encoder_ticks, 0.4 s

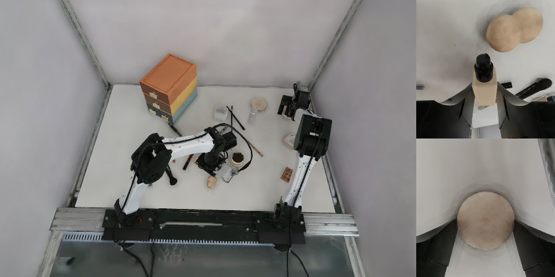R joints -13 133 91 2 0 0, 570 -443 19, 75 -18 -64, -23 -97 0, 85. L joints -57 122 94 -66 0 71, 237 9 47, -3 5 -100, -79 61 6, 32. Camera -196 -7 989, 52 0 -86, 2 -100 1
1896,3557,3080,2072,2046,2044,85,1404,3441,3119,1301,2044,2854,32

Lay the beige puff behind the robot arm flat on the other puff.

1891,3562,3085,2070,2039,2046,85,1405,3403,3148,1275,2039,2849,0
